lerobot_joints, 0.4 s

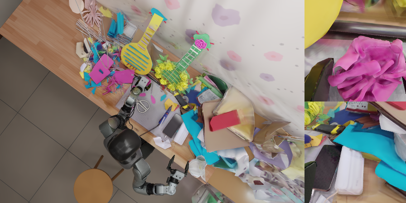R joints 19 -20 -63 -37 35 38 70, 175 -274 185, 88 40 -26, 40 -91 -6, 82. L joints -33 3 22 -11 9 68 -5, 351 229 21, 73 17 -67, 22 -98 0, 58. Camera 219 21 1373, 5 6 -100, 74 -67 0
{"right_j1.pos": 18.8, "right_j2.pos": -19.9, "right_j3.pos": -63.3, "right_j4.pos": -36.6, "right_j5.pos": 35.1, "right_j6.pos": 37.9, "right_j7.pos": 70.2, "right_grip.pos": 100, "left_j1.pos": -33.0, "left_j2.pos": 2.8, "left_j3.pos": 22.4, "left_j4.pos": -11.3, "left_j5.pos": 9.4, "left_j6.pos": 67.7, "left_j7.pos": -5.4, "left_grip.pos": 71}

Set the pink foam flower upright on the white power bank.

{"right_j1.pos": 18.8, "right_j2.pos": -19.9, "right_j3.pos": -63.3, "right_j4.pos": -36.6, "right_j5.pos": 35.1, "right_j6.pos": 37.9, "right_j7.pos": 70.2, "right_grip.pos": 100, "left_j1.pos": -34.7, "left_j2.pos": 3.7, "left_j3.pos": 21.1, "left_j4.pos": -18.6, "left_j5.pos": 9.7, "left_j6.pos": 77.0, "left_j7.pos": -5.7, "left_grip.pos": 62}
